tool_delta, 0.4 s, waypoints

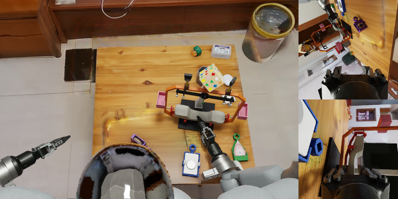R 202 1249 510, -37 11 92, -5 -99 10, 32. L -291 1074 372, 73 31 61, -52 83 21, 56. Camera 1318, 0 90 44, 100 0 0

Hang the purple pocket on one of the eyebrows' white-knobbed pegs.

R495508460502501504501 L526504541491508519529
